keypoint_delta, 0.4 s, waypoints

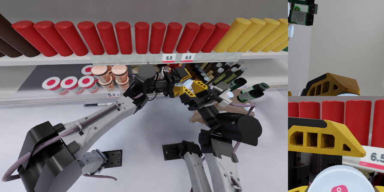R 192 260 196, -52 -21 83, 85 -4 52, 46. L 186 270 219, 99 -5 14, -7 -99 15, 69. Camera 572, 3 87 48, 100 -4 0

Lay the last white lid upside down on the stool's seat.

R541506492526541526510555506 L492503501499494498501502498
